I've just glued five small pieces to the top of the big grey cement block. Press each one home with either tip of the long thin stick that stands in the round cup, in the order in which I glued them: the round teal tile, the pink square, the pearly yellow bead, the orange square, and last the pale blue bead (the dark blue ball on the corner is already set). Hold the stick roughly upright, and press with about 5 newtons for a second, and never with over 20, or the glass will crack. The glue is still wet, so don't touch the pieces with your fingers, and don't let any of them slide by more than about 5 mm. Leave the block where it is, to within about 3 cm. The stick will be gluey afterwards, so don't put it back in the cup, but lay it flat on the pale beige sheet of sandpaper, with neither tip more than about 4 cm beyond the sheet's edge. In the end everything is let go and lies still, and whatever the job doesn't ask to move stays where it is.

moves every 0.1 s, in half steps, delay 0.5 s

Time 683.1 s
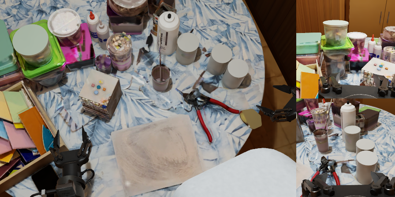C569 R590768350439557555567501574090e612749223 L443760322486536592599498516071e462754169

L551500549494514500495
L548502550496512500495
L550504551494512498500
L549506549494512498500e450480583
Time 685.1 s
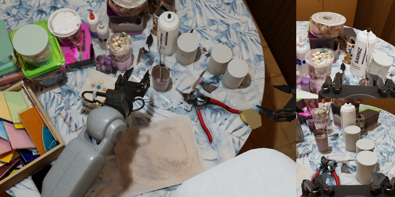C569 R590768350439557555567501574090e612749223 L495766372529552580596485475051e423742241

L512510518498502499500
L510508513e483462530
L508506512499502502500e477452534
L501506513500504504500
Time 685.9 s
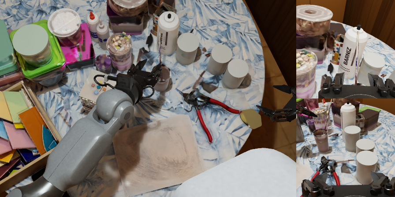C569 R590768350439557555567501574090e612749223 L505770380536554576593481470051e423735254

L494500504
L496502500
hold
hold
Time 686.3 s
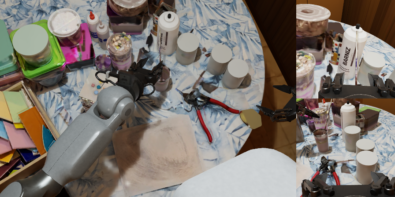C569 R590768350439557555567501574090e612749223 L506772382537555575593481468051e423731258

hold
hold
hold
hold
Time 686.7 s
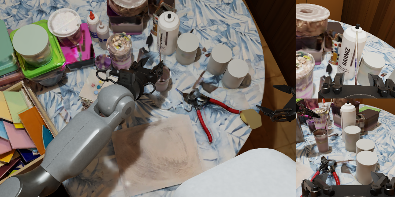C569 R590768350439557555567501574090e612749223 L506772383537555575593482468051e422727260

L506512511
L513524521
L517530527500500500486
L513530525498500499486e516486528
L511526520497500501490e513482527
L506518518
L506510511
L503510508500500500490
L504508510500500500491
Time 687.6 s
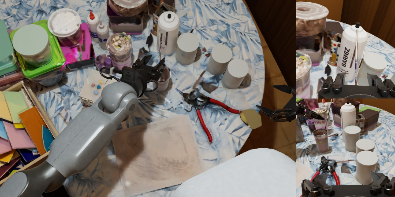C569 R590768350439557555567501574090e612749223 L509776387537555575593481468044e425728263

L509510510500500500494e506486516
L508510512e506484518
L503506508
L502506505
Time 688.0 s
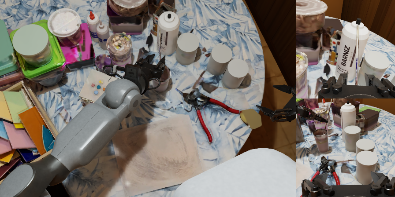C569 R590768350439557555567501574090e612749223 L510779390537556575593482468036e427726267

L504504506
L505502504500500500471
L504500502500500500471
L502500501500500500482
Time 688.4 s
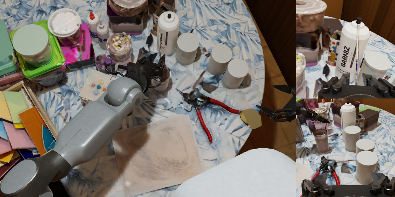C569 R590768350439557555567501574090e612749223 L511781392536555575593482468029e428724269

hold
hold
hold
hold
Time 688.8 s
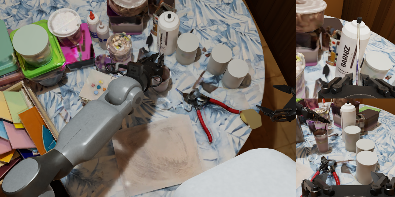C569 R590768350439557555567501574090e612749223 L511781393536556575593482468011e429724270

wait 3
L499478502503502499497
L501456503504502500496
L500420504509504499496
L506396500511508500496
L501386498511508500496
L500386494512508498496
L493390486514508497496
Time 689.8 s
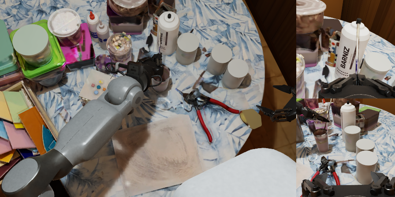C569 R590768350439557555567501574090e612749223 L511779393537555575593482468004e428723270

L487392479516508498496
L475398470515510500496
L466404462517512501496e441454460
L447418456520510500496e433458442
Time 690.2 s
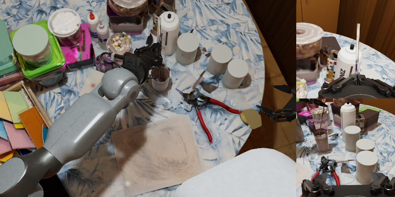C569 R590768350439557555567501574090e612749223 L511760393540550577592484463004e423717269

L439432449518512499496
L441460449515510500496
L445472460515508500496
L451482460511508500496
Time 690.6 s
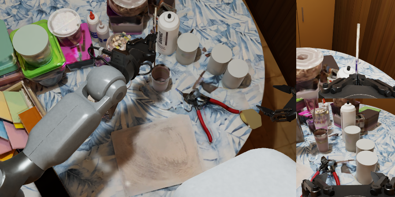C569 R590768350439557555567501574090e612749223 L506739389545541579589488456004e413711264

L445494460509508499496
L445496460512508498496e474508431
L443504461511506500496e480512433
L442508467507504499496
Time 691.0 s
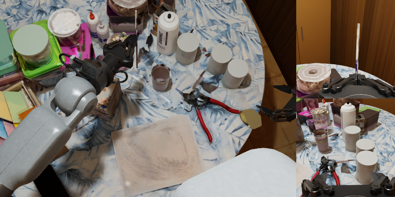C569 R590768350439557555567501574090e612749223 L492727381550530581586494449004e401704251

L442510474
L446512480502500501496
L462508487
L470512490
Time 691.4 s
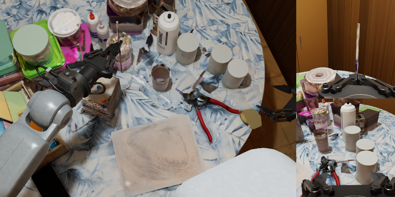C569 R590768350439557555567501574090e612749223 L481725373555524580583498444004e395703238

L473514491
L473516493
L479512493
L483510493
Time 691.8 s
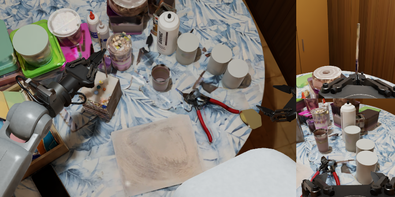C569 R590768350439557555567501574090e612749223 L469726368556521580582500443004e392703228

L491508496e501510492
L494510498e502512494
L494512498
L494512498
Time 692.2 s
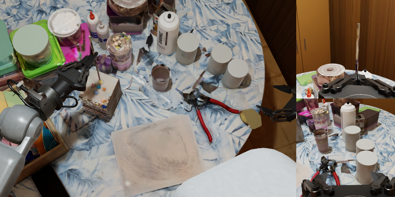C569 R590768350439557555567501574090e612749223 L464728366556521580582500443004e391703225

L493512495
L495510496
L497508497
L501504498
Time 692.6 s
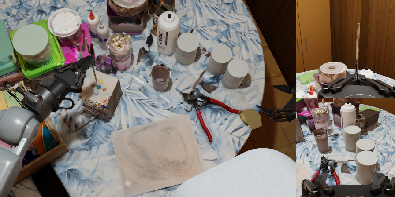C569 R590768350439557555567501574090e612749223 L462730366556521580582500443004e392704223

L501504498
L503504497
L503502497
hold
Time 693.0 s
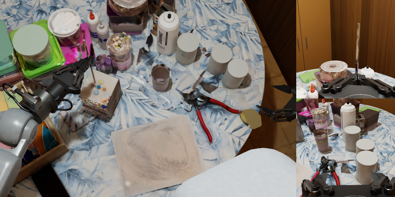C569 R590768350439557555567501574090e612749223 L460732366556521580582500443004e392704223

hold
hold
L504512500
L507526499
L507532499
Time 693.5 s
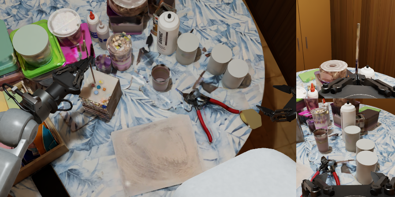C569 R590768350439557555567501574090e612749223 L460732366556521580582500443004e392704223

L504528500
L502516501
L500512500
L497510501
L497510501
L499510502
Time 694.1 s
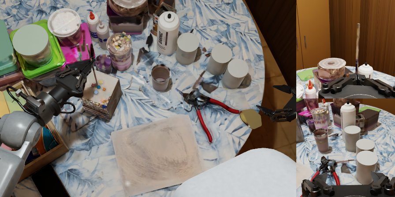C569 R590768350439557555567501574090e612749223 L462736365556521580582500442004e392705223

L500512500
L499516497
L498520495
L496524494
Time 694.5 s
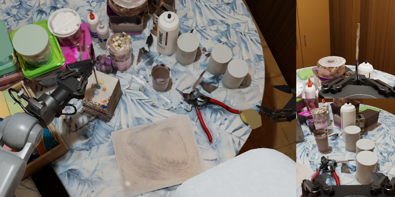C569 R590768350439557555567501574090e612749223 L462738365556521580582500443004e392706223

L496524494
L496522494
L495522496
L497522497
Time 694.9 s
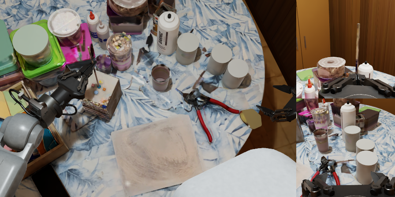C569 R590768350439557555567501574090e612749223 L462739365556520580582500442004e392707223

L497522497
L497522497
L497522497
L497522497
L497522497
L497522497
L497522497
L497522497
L498522495
L496506505
L496490516
L496472526
L493454532
L489458526
L483476515
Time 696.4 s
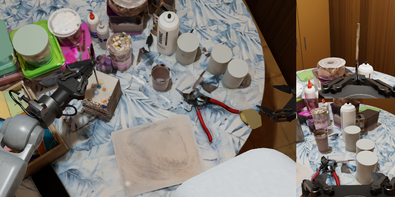C569 R590768350439557555567501574090e612749223 L462739365556519580582500442004e392707223

L486490507
L490492502
L491496501
L489500500
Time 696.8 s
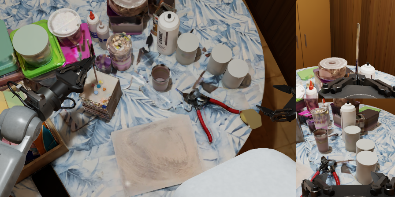C569 R590768350439557555567501574090e612749223 L462736368556522580582499443004e393706226

L490504498
L491504496
L494500500
L497496501
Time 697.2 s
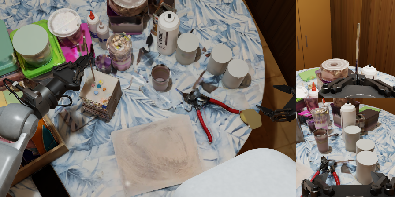C569 R590768350439557555567501574090e612749223 L459734369556522580582500443004e393705226

L501492503
L501492503
L501492503
L501492503
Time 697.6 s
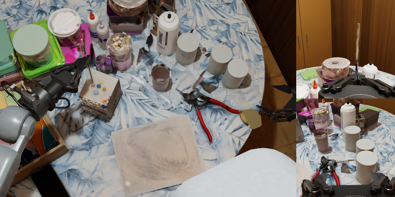C569 R590768350439557555567501574090e612749223 L458736368556522580582500443004e392705225

L501492503
L501492503
L501494503
L499496502
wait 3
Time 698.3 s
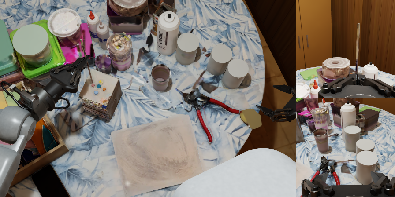C569 R590768350439557555567501574090e612749223 L458736368556522580582500443004e392705225

hold
L500506496
L500512489
L499518487
L500520489
L501516492
L501516492
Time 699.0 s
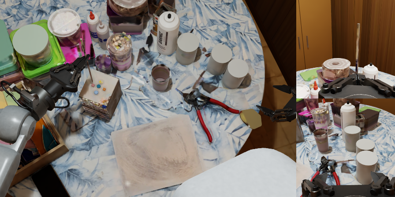C569 R590768350439557555567501574090e612749223 L458735369556521580582500443004e392705225

L501516492
L499518491
L499516491
L499520491
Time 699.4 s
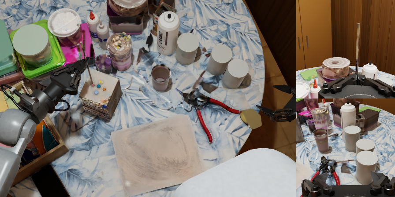C569 R590768350439557555567501574090e612749223 L457737367556521580582500443004e392706224

L500518494
L500518494
L500518494
L500518494
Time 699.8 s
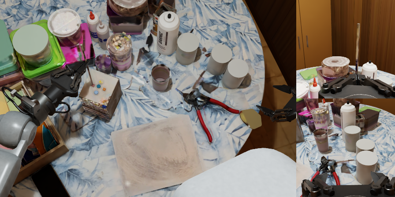C569 R590768350439557555567501574090e612749223 L457739366556520580582500443004e392706223

L500518494
L500518494
L500518496
L500516496
L500516496
L500516496
L500516496
L500516496
L500516496
L500516496
L500516496
L500516496
L500516496
L498502504
L497490512
L497472523
L496454531
L508456527
L519468521
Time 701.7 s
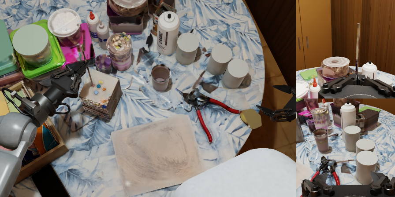C569 R590768350439557555567501574090e612749223 L457739366556520580582500443004e392706223

L523482512
L516482509
L511486505
L513490505
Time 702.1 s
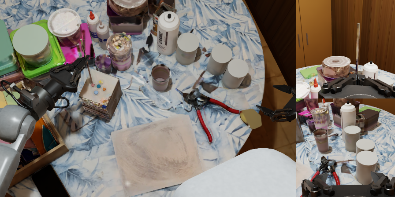C569 R590768350439557555567501574090e612749223 L457736370556523580582499443004e393705226

L516492504
L516494502
L516494502
L514492504
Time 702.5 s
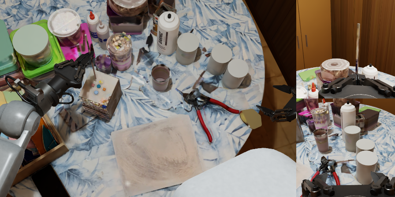C569 R590768350439557555567501574090e612749223 L461735371556522580582499443004e393706228

L510488502e504510502
L503486503e503508499
L503484503
L503484503
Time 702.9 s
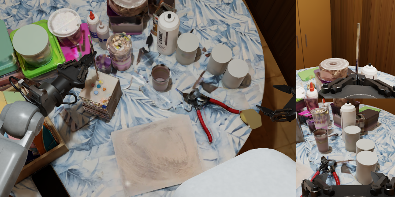C569 R590768350439557555567501574090e612749223 L462736372556523580582499443004e394706229

L503484503
L501486503
L501490503
L501494503
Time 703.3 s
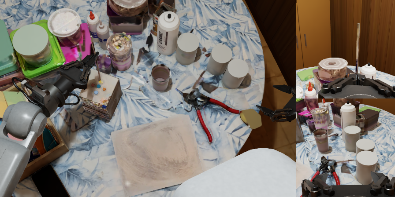C569 R590768350439557555567501574090e612749223 L464737371556522580582499443004e394708229

L500496500
hold
hold
hold
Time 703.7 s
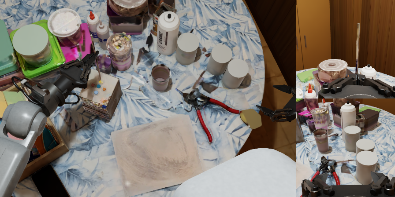C569 R590768350439557555567501574090e612749223 L464736372556522580582500443004e394708229

hold
L500506496
L500512489
L501518487
L500520489
L500516494
L498516495
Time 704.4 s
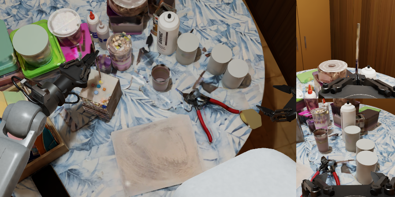C569 R590768350439557555567501574090e612749223 L464735372556521580582500443004e394708229

L498516495
L499518493
L499518493
L499520493
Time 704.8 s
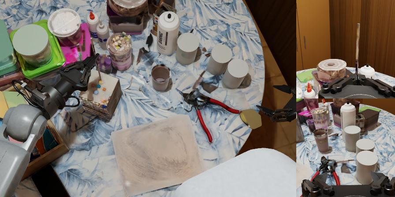C569 R590768350439557555567501574090e612749223 L464737370556521580582500443004e394708228

L498518495
L500518496
L500518496
L500518496
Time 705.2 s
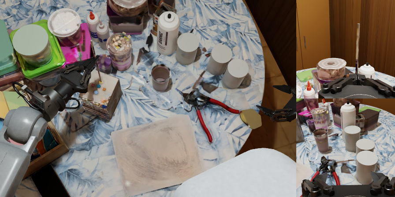C569 R590768350439557555567501574090e612749223 L464738369556520580582500443004e394709227

L500518496
L500518496
L500516496
L500516496
L500516496
L499516497
L499516497
L499516497
L499516497
L499516497
L499516497
L499516497
L498502504
L497490512
L497472523
L496454531
L504454510
L514468486
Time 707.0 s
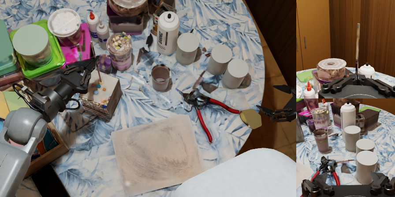C569 R590768350439557555567501574090e612749223 L464738369556520580582500443004e394709227

L520490467
L521498465
L514496478
L507496488e503512488
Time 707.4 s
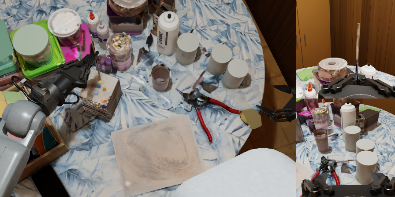C569 R590768350439557555567501574090e612749223 L464736372556523580582499443004e394708229

L500498494e502512490
L500500494
L500496496
L502498496
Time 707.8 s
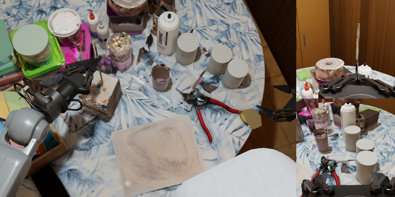C569 R590768350439557555567501574090e612749223 L467736366556523580582499443004e393707225

L502498496
L502500496
L500504496
L500508494
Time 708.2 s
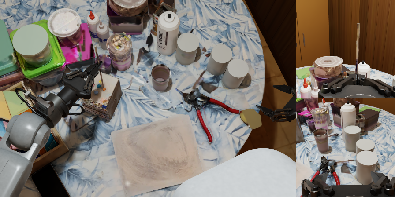C569 R590768350439557555567501574090e612749223 L467738364556522580582499443004e393709223

L500514494
L500512496
L500512496
L500512496
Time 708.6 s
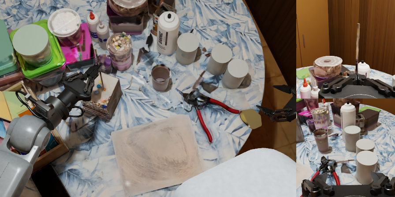C569 R590768350439557555567501574090e612749223 L467739363556521580582500443004e393709222

L500512496
L500512496
L499512497
L501512498
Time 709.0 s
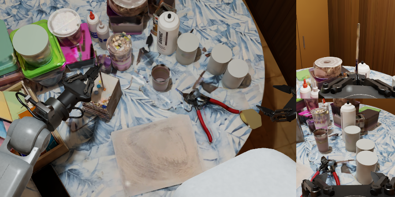C569 R590768350439557555567501574090e612749223 L467739363556520580582500443004e393709222

L501512498
L499512497
L499512497
L501512498
L501512498
L499512497
L500500504
L500490511
L498472521
L499454530
L488454519
L480468500
L478484495
L488484497
L492488494
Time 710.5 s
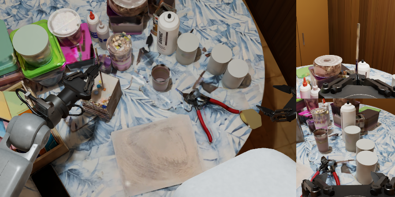C569 R590768350439557555567501574090e612749223 L467738365556523580582499443004e393709223

L492490494
L492490494
L494490493
L492492492
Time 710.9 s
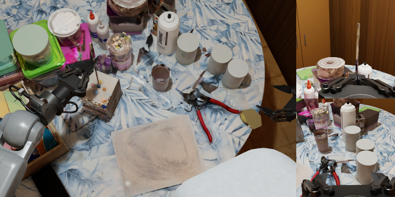C569 R590768350439557555567501574090e612749223 L463735365556523580582500443004e393707223

L499490497
L501488503
L503486503
L503486503
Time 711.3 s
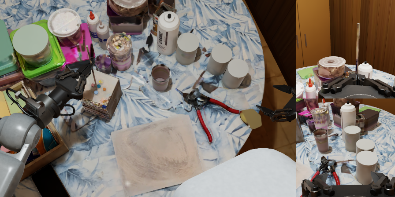C569 R590768350439557555567501574090e612749223 L461736363556522580582499443004e392707221

L503486503
L503486503
L501488503
L501490503
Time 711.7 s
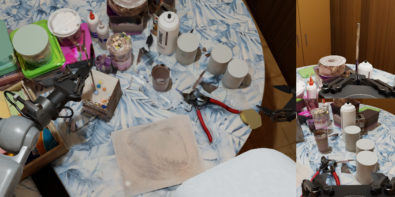C569 R590768350439557555567501574090e612749223 L460737362556522580582499443004e392707219

L501492503
L500496500
hold
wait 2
L500506496
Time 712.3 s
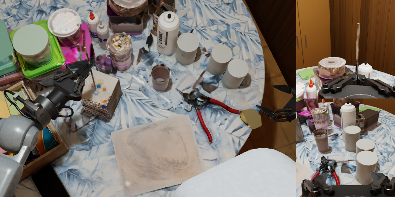C569 R590768350439557555567501574090e612749223 L461735362556521580582500443004e392707219

L499512491
L498518488
L498520488
L499516491
L500514494
L500514496
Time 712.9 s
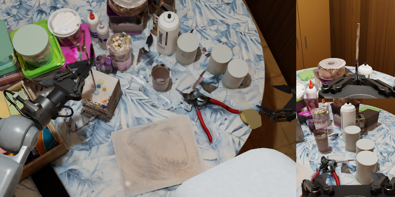C569 R590768350439557555567501574090e612749223 L461735362556521580582500443004e392707219

L499516493
L499516493
L498518495
L500516496
